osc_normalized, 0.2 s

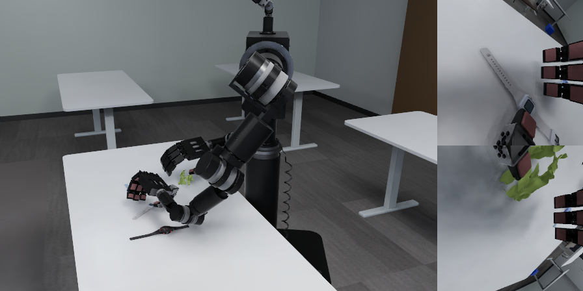R 458 -102 58, 9 72 -69, 100 -4 9, 89, tips -30 88 165, 7 182 205, 3 209 181, 4 227 151. L 560 205 26, -10 -80 -59, -99 16 -5, 66, tips -24 -98 158, -15 -165 175, -25 -188 152, -24 -206 123. Base. Camera 44 1869 930, 11 -93 -34, -99 -12 0

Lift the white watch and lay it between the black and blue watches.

[0.000, 0.006, 0.065, 0.000, 0.000, 0.000, -0.52, 0.000, 0.000, 0.000, 0.000, 0.000, 0.000, 0.000, 0.000, 0.000, 0.000, 0.000, 0.000, -0.004, 0.017, 0.177, 0.004, 0.004, -0.001, -0.07, 0.000, 0.000, 0.000, 0.000, 0.000, 0.000, 0.000, 0.000, 0.000, 0.000, 0.000, 0.000, 0.000, 0.000, 0.000]
